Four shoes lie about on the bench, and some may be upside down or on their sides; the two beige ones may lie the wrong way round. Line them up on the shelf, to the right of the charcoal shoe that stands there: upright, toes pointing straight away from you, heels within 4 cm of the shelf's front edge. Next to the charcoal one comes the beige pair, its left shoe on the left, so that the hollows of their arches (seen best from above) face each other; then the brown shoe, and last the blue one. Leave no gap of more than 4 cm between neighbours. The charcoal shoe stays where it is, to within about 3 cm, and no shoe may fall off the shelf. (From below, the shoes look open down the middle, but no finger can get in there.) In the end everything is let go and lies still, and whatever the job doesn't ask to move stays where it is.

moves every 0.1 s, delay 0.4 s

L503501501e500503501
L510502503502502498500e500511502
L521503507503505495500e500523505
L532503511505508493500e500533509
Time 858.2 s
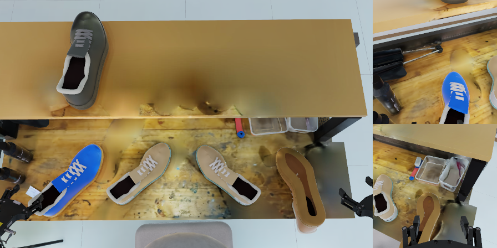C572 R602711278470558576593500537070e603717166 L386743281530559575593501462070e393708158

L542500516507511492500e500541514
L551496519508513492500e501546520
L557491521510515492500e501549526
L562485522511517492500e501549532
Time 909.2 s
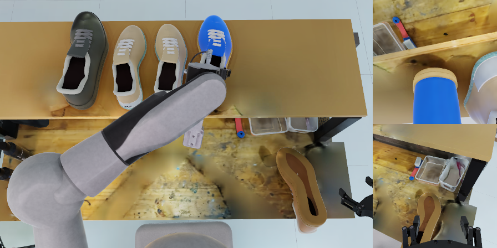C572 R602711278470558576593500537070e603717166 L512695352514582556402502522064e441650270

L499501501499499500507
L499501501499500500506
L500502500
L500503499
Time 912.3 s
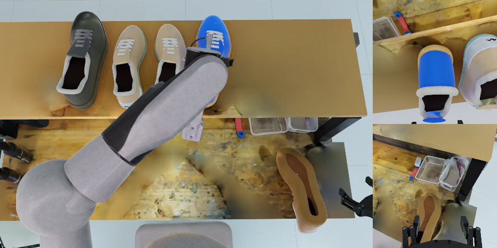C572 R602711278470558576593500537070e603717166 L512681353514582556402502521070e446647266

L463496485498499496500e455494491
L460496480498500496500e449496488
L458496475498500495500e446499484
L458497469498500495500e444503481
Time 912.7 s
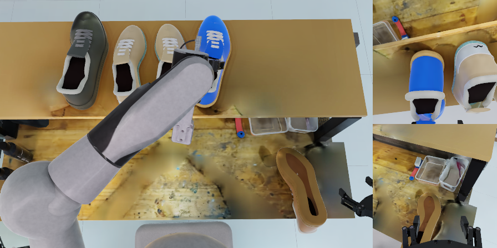C572 R602711278470558576593500537070e603717166 L503681349514583554402504520070e436645264

L458498465499500495500e442507477
L461500462500501494500e443512474
L463502459501502494500e444517471
L466504457501502495500e448521470
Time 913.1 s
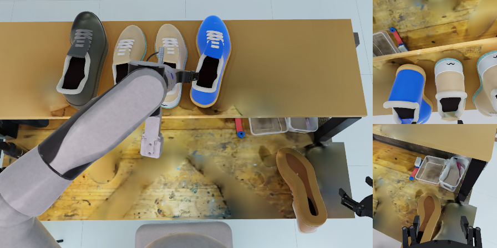C572 R602711278470558576593500537070e603717166 L489681341518584551403509520070e419645260

L470507457502501496500e454524470
L474509459503501496500e459527470
L478510461503502496500e463529471
L481510465503502496500e469528474
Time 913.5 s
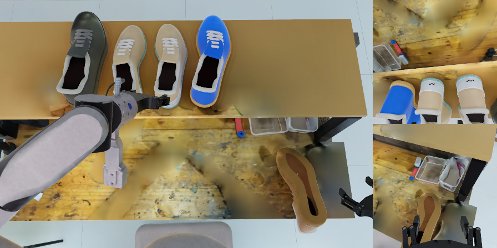C572 R602711278470558576593500537070e603717166 L474681326525583550404515523070e397650250

L485510470503501497500e476526477
L489509476503500498500e482522481
L492507483e487517486
L495505490501500499500e492511492
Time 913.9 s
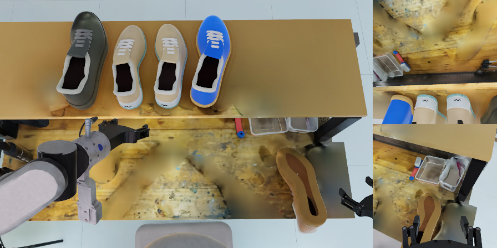C572 R602711278470558576593500537070e603717166 L464685309530580552405519526070e381659240

L498502496e496506496
hold
hold
hold
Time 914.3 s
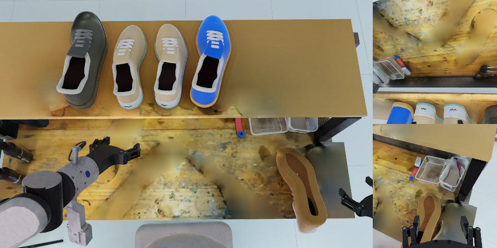C572 R602711278470558576593500537070e603717166 L460689300532577554406520527070e374667233

hold
R499500501e501501501
R496501505501497501500e503502504
R491503510502494502500e507504509
R487504515502492502500e510506515
R482504519502489503500e513507520
R477504522503486503500e515507525
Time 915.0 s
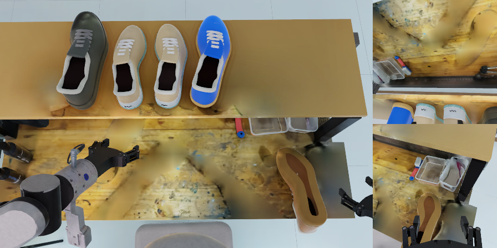C572 R602711278470558576593500537070e603717166 L460689300533577555406521527070e374668232

R473505524504485503500e516507528
R468505526504483502500e517505532
R465506526503481501500e518502537
R462507526503480499500e518498540
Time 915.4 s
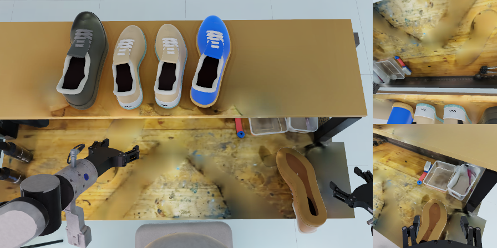C572 R595713285456554572586502551070e608719174 L460689300533577555406521527070e374668232

R460508524503480498500e517494541
R460509522502480496500e515489541
R463511519501480494500e514484542
R467513516501481492500e512479540
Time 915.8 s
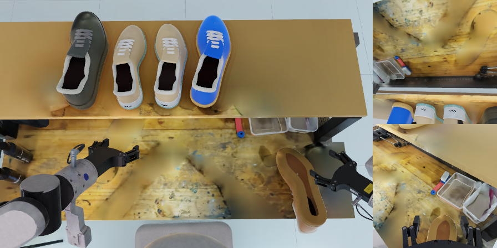C572 R581716296438550560570500572070e615720187 L460689300533577555406521527070e374668232

R472516513500482490500e509475537
R479518510500483488500e507470534
R488519509500485486500e505466530
R498520507499487485500e502464525
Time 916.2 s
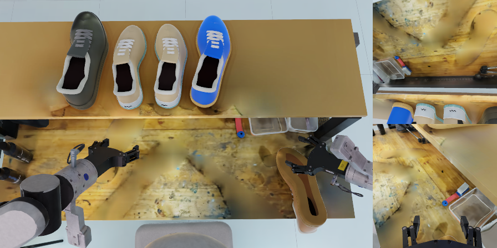C572 R568721303428553545550495586070e620716201 L460689300533577555406521527070e374668232

R507520505499489484500e500463520
R516521503498492483500e498463515
R524519501498494483500e496461509
R536510502499495482500e494458504
